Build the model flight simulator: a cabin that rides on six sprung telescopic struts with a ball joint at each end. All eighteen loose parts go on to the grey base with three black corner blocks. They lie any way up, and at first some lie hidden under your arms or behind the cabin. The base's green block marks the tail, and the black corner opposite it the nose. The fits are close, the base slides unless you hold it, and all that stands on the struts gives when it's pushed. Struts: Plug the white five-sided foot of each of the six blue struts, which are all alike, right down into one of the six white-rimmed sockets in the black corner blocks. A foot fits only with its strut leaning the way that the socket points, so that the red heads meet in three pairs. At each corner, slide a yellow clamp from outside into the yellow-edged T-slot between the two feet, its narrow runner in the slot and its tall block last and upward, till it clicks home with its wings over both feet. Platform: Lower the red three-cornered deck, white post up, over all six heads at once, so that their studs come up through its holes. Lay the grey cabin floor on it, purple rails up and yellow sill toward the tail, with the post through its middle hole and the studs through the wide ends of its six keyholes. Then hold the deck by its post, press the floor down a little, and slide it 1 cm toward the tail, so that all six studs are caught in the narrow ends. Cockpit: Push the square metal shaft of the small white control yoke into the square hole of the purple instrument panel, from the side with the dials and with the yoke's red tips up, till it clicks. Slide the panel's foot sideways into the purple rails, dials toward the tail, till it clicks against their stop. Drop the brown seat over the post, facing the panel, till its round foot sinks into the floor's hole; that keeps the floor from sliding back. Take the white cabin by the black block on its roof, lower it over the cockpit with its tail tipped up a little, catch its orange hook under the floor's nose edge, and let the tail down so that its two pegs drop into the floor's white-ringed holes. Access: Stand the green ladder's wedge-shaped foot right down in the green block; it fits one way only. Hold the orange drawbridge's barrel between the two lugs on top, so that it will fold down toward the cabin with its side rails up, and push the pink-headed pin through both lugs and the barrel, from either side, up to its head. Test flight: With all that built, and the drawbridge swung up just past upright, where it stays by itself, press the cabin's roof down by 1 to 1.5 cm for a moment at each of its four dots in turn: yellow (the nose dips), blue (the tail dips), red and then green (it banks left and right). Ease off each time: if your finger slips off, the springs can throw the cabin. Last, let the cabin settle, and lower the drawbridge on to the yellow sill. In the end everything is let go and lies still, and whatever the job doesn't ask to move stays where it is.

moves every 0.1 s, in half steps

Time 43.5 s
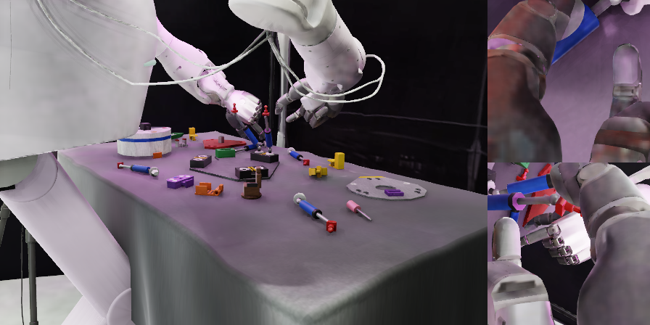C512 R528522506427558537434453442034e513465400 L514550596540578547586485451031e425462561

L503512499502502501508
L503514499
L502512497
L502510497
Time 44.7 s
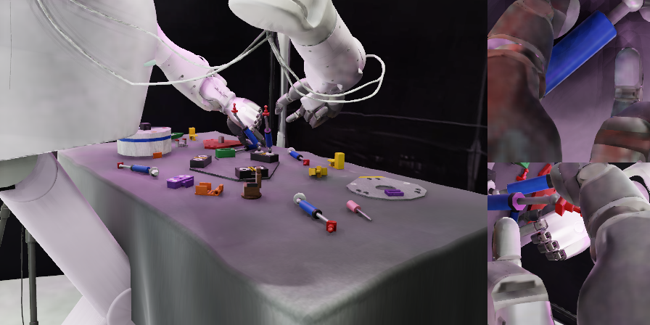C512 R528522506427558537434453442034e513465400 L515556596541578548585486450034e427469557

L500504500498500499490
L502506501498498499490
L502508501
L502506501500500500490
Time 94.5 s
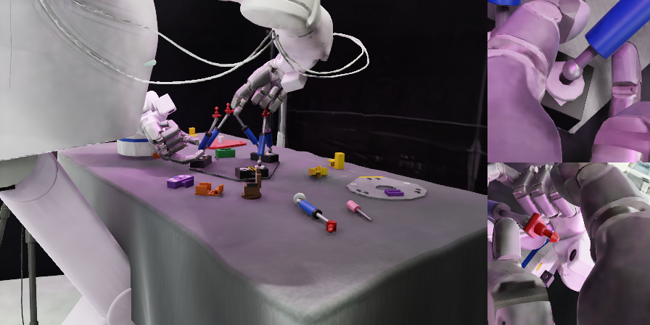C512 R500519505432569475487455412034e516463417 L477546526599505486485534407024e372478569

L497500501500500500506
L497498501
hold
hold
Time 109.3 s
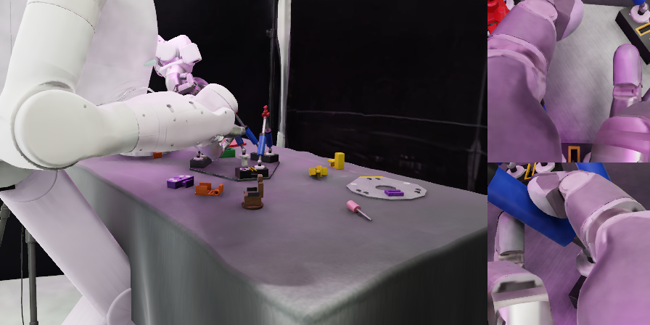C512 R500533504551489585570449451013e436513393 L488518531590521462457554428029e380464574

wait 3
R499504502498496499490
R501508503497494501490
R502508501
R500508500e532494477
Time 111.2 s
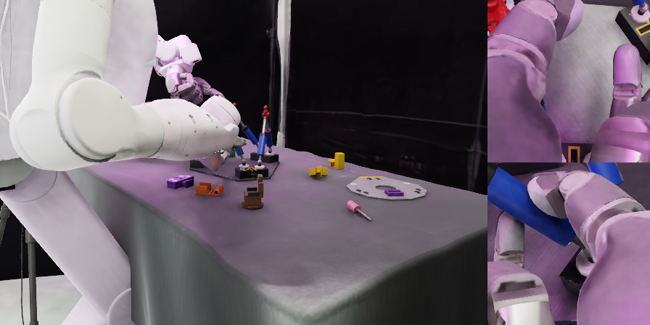C512 R500540505549490587572449453013e450511386 L488518531590521462457554428029e380464574

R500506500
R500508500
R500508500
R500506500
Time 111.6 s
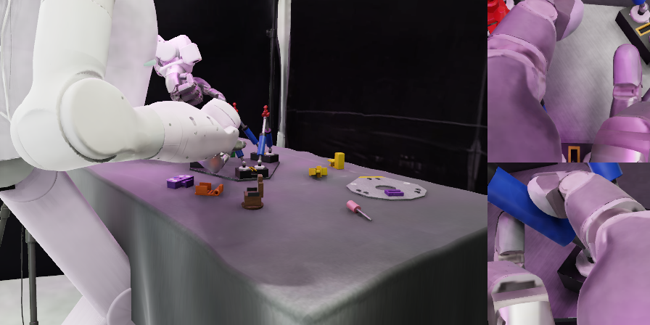C512 R500541505549489586572449453013e450511386 L488518531590521462457554428029e380464574

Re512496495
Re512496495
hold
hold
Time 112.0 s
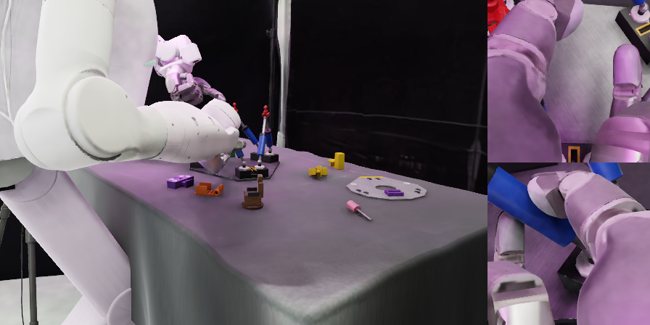C512 R500541505549489586572449453013e451510385 L488518531590521462457554428029e380464574

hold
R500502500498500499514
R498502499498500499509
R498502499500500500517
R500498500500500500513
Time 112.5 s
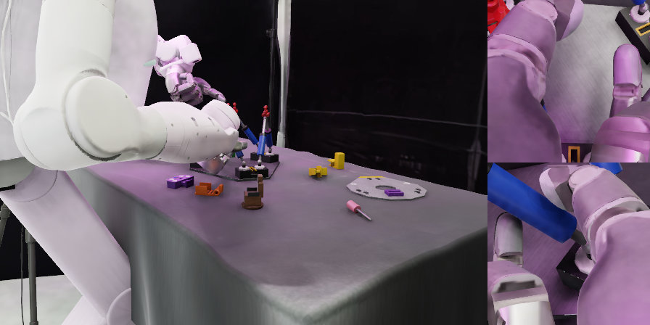C512 R500542505549490587572448453026e451510385 L488518531590521462457554428029e380464574

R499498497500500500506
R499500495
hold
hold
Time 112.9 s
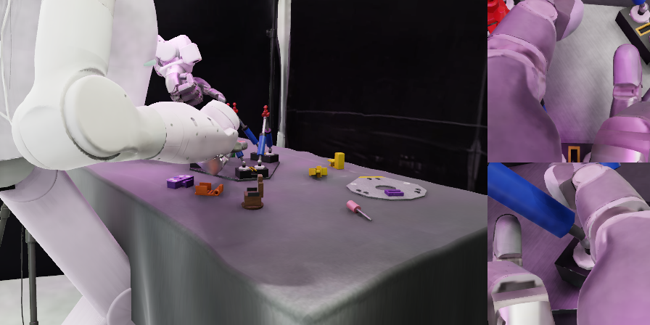C512 R500542504549490587572448453029e452509384 L488518531590521462457554428029e380464574

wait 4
R493496496500496496500e508494491
R474490485502484485500e527478467
R447488471503470476500e548456442
R425488458503462472500e560438433
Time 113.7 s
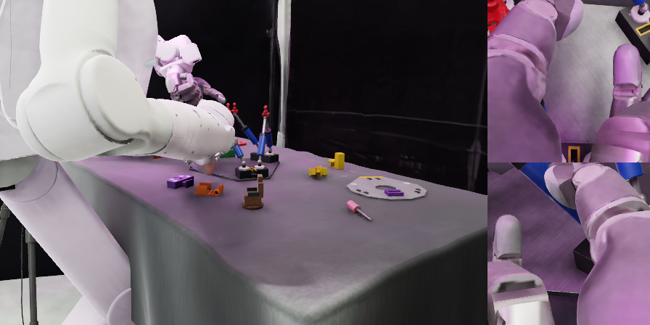C512 R491539500533482593571440463029e458503376 L488518531590521462457554428029e380464574

R414490449501458475500e561430436
R421494449501460482500e552436452
R449498465502474489500e532458473
R480500486499492497500e513484489
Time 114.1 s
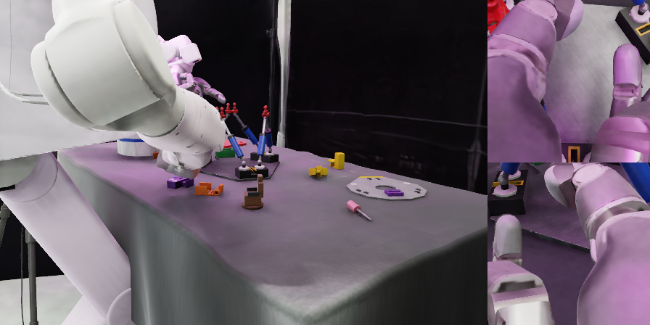C512 R478538491508478597570432479029e468492367 L488518531590521462457554428029e380464574

R497500498
hold
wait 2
R500500500499498497500e504500500
R498502503497492489500e514498504
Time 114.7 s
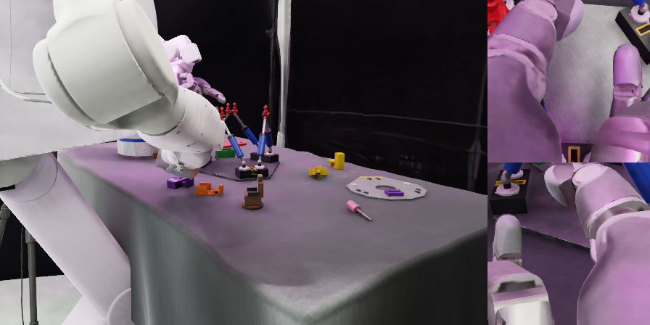C512 R477538491506479598569430481029e469492367 L488518531590521462457554428029e380464574

R497502510493484480500e527498509
R497502512489478471500e537494512
R503504511488474461500e545490515
R515508506486472452500e553484517
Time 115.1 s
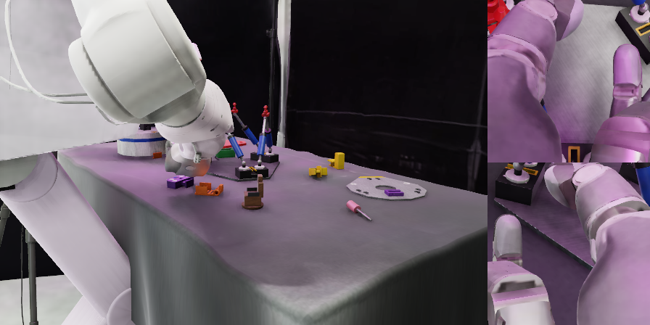C512 R477539494485489598551414498029e477490370 L488518531590521462457554428029e380464574

R528510503483474446500e557476517
R547510500481476438500e559470518
R566504495480478432500e557462517
R585496490480482428500e555456514
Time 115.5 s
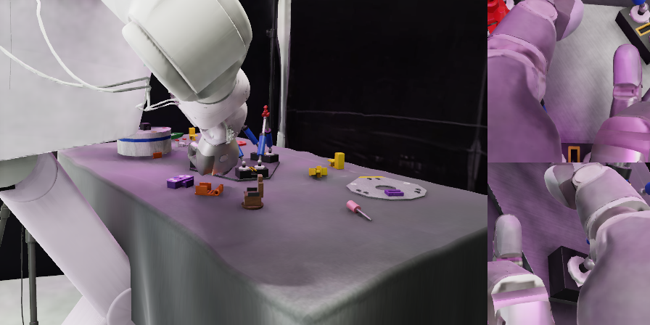C512 R489541493468516594502402517029e489483373 L488518531590521462457554428029e380464574

R603486487481486426500e549450511
R616472485481490426500e542448508
R621456483485496426500e533446503
R621442481489500428500e526446499
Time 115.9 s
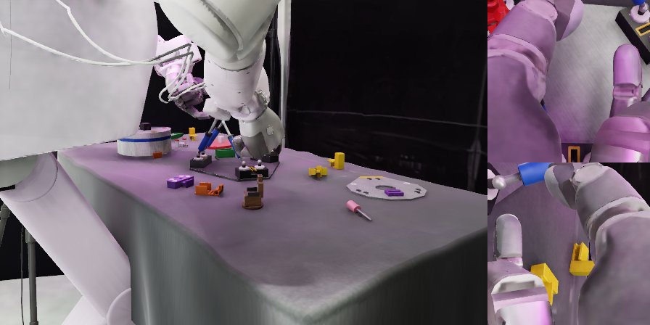C512 R514534489480543588448419528029e498472375 L488518531590521462457554428029e380464574

R616430480490502434500e518448497
R604422480492504439500e511454493
R591422479496506444500e505460491
R574426481499506455500e501466491
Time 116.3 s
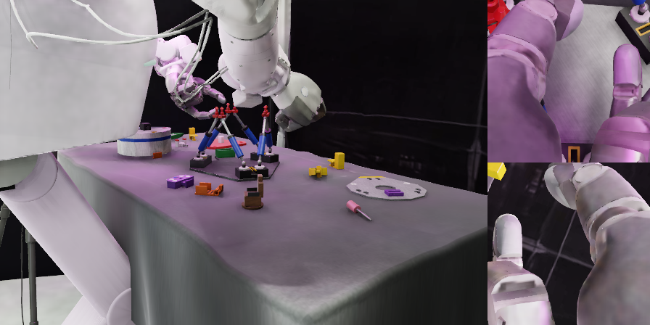C512 R536517485505551586420451534029e500462373 L488518531590521462457554428029e380464574

R557436482498506464500e499472490
R540452487500504472500e500480493
R523472493500502484500e499490495
R508490498e499496497
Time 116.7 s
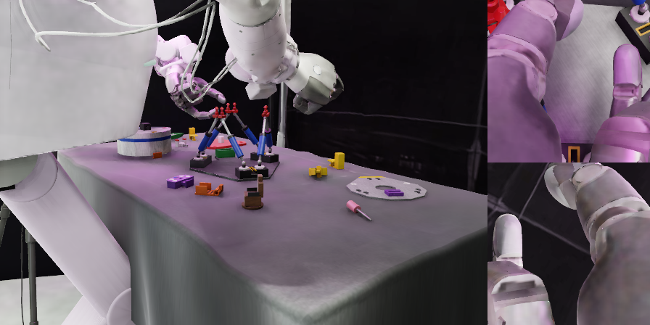C512 R543509483516550585414465536029e500459372 L488518531590521462457554428029e380464574

hold
hold
hold
hold
R499504502e502500501
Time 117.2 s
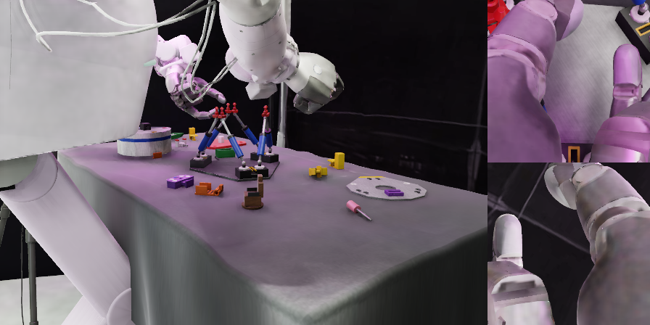C512 R543509483516550585414465536029e500459373 L488518531590521462457554428029e380464574

R499520509497496501500e507506511
R499542521494492503500e516514524
R495558532490490501500e523520537
R491570539487486499500e530520548
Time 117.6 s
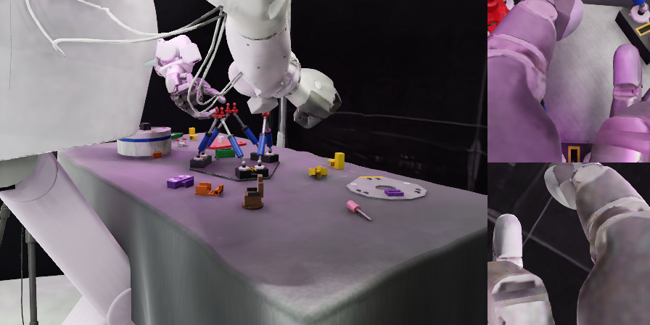C512 R542520488510555583412467533029e504462379 L488518531590521462457554428029e380464574

R489578542481480496500e534516557
R491580543479476492500e535510567
R493578543477476489500e536504572
R502572536472474484500e532496575
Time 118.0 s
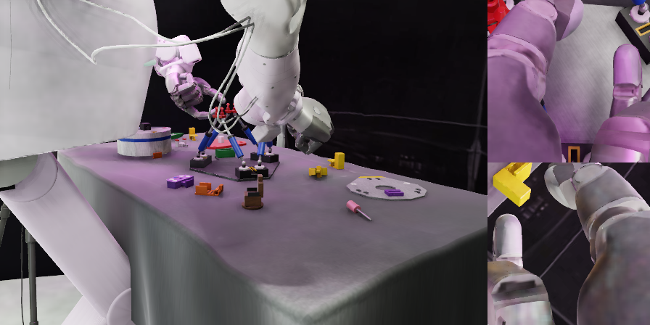C512 R541538496501569573405478522029e511463393 L488518531590521462457554428029e380464574

R511562529473474479500e528488575
R520548521474476478500e524482570
R529534515475476479500e519478562
R532520509480480479500e513478552
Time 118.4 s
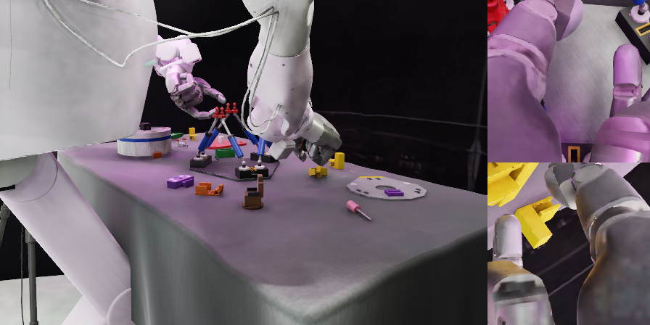C512 R546548500502582558400497507029e516460407 L488518531590521462457554428029e380464574

R528510507485486482500e507482539
R518504506490492489500e505490524
R506502501e502496508
hold
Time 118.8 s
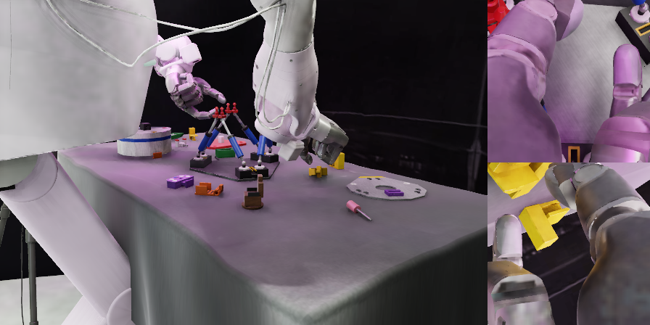C512 R549549501504585553400504502029e517458412 L488518531590521462457554428029e380464574

hold
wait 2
R499506502500500500509
R499512502500500500509
R499512502500500500505
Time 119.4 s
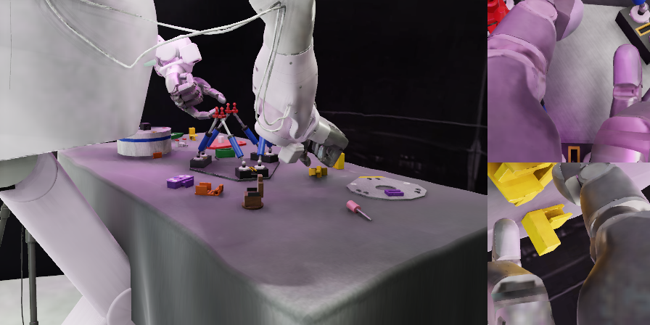C512 R549551501505585553400504502036e517459412 L488518531590521462457554428029e380464574

R499510502
R498510503
R498510503
R499506502503498499500
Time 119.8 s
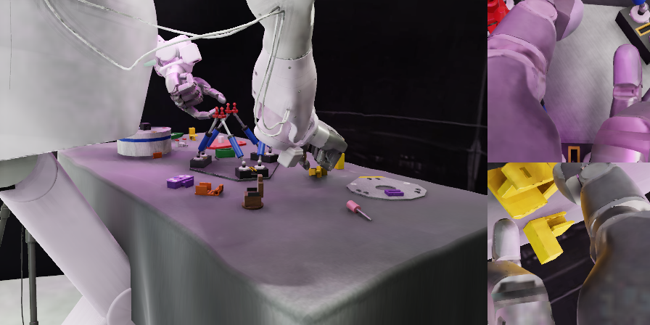C512 R548553501504585553400504501037e517460414 L488518531590521462457554428029e380464574

R498506499503498499495
R498508499500500500495
R499506502
R499506502
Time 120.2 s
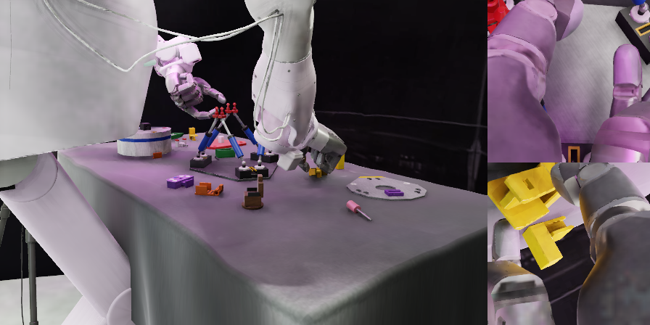C512 R548554501504584553400505501035e517461414 L488518531590521462457554428029e380464574

R500508500
R500508500
R497506501
R497506501
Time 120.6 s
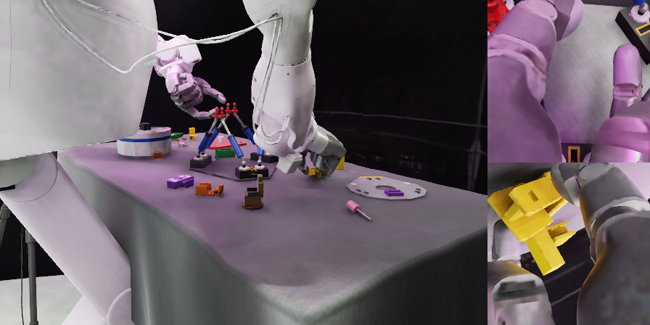C512 R548556501504584554400505501035e516462414 L488518531590521462457554428029e380464574

R499504502
R501504503500500500491
R501504503500500500491
R499502502500500500487
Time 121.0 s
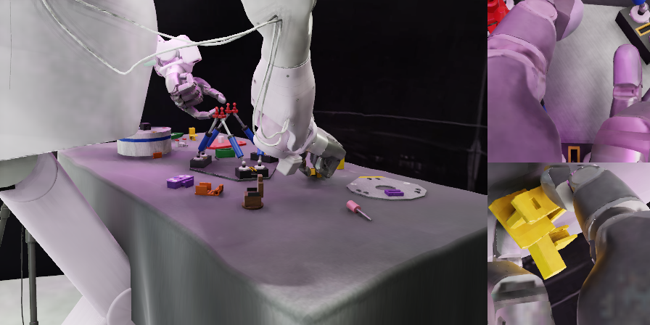C512 R548557502504584553400505501022e516463415 L488518531590521462457554428029e380464574

R499502502500500500491
R500502500500500500483
R500500500500500500485
R500500500500502500487
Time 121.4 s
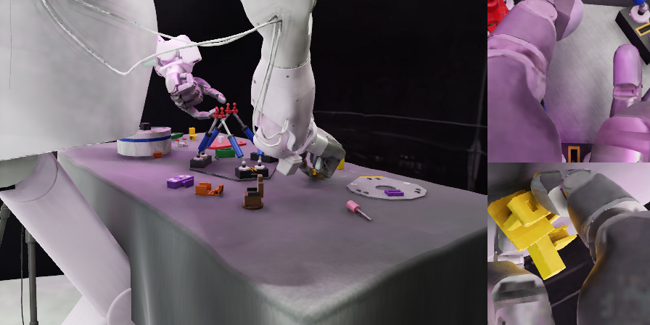C512 R548557502505584553400505501016e516463415 L488518531590521462457554428029e380464574

R500500500500502500487
R500500500500500500487
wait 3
R514434539521492489490e502490489
R533300601556480464490e502474469
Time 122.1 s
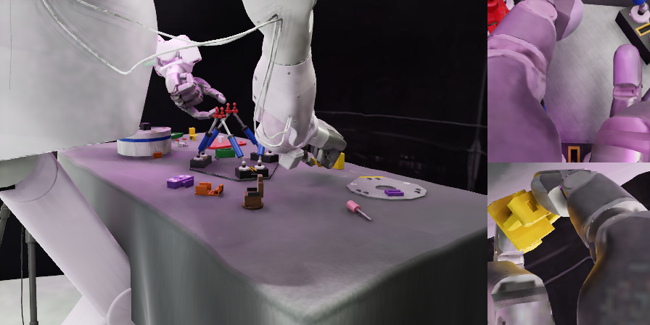C512 R550543509508576565401513497016e516462414 L488518531590521462457554428029e380464574

R534268596560480457490e502472464
R515388537528490480490e501486482
R503484502
hold
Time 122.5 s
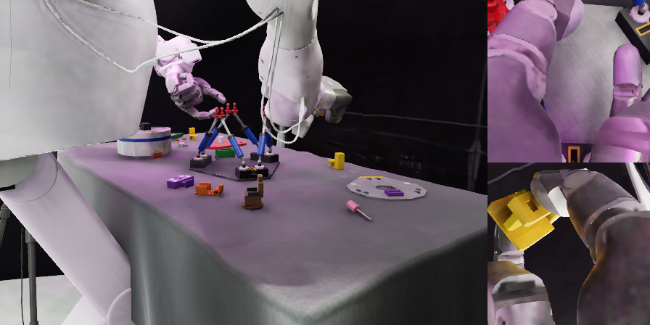C512 R553522518512560579404528494016e517459410 L488518531590521462457554428029e380464574

hold
hold
R495494504501496498490e500498500
R476478516504486489490e499500497
R453456528510472478490e498504492
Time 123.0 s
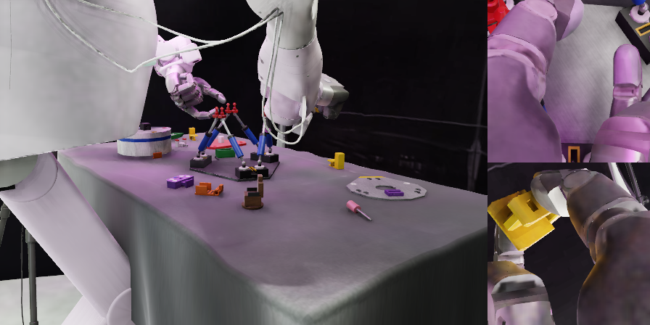C512 R549518520509557582407534487016e517459410 L488518531590521462457554428029e380464574

R429438534517458468490e498504487
R406430533519448460490e496506486
R386428523520442454490e496506484
R372434508522438448490e495506481
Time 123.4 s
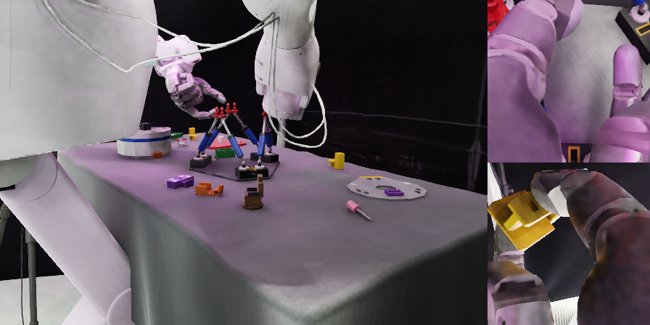C512 R526503526490544589436565460016e516460406 L488518531590521462457554428029e380464574

R366446491519436444490e495506481
R367464473517436443490e495506481
R377484460516440442490e495506481
R396502452512446444490e494504483
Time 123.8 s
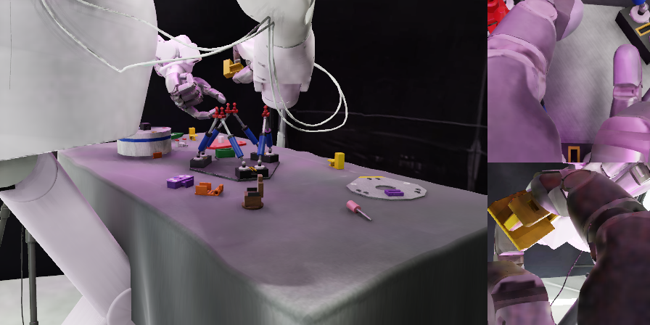C512 R497497520466544583494587452016e515462402 L488518531590521462457554428029e380464574

R416512450509452450490e495504485
R439518454507460457490e495504488
R460520465505472468490e498502492
R480512479504484481490e499500495
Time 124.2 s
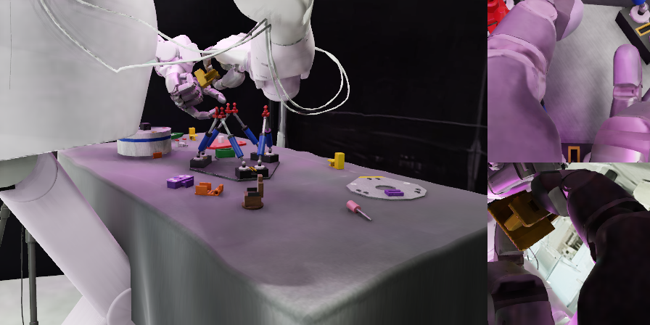C512 R485501511459551576530586459016e514462400 L488518531590521462457554428029e380464574

R493502491501494494490e499500497
hold
hold
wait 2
L494500499498500499500e491502499
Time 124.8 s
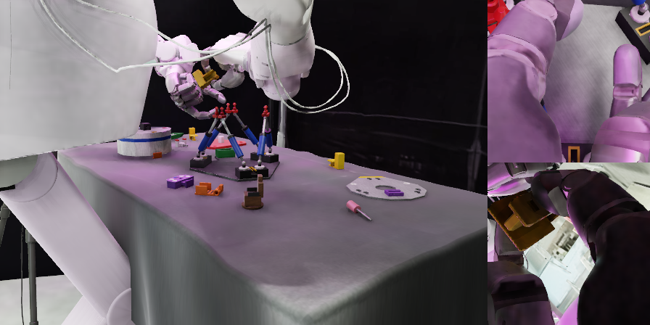C512 R484501510458552575534585460016e514462400 L488518531590521462457554428029e379465574

L481494496494496494500e470510496
L465488496493490489500e442514491
L452486499494484487500e423510485
L445482502494482487500e415502482
